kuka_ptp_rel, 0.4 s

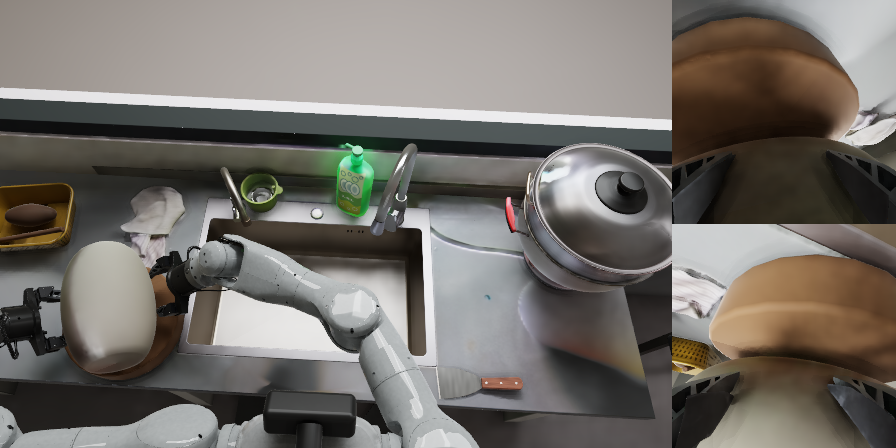R joints -13 -114 -7 -43 -127 -15 -38, 344 410 110, -14 78 -61, -95 -29 -15, 79. L joints 51 9 -22 -55 119 35 81, 279 571 115, 39 -55 -73, 89 42 16, 79. Camera -3 -29 1193, 46 1 -89, 5 -100 1

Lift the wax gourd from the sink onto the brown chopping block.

R: PTP_REL {A1 0.11, A2 -0.41, A3 -0.13, A4 0.76, A5 0.07, A6 0.26, A7 -0.52}
L: PTP_REL {A1 -0.04, A2 -0.51, A3 -0.36, A4 0.83, A5 -0.03, A6 0.10, A7 0.85}
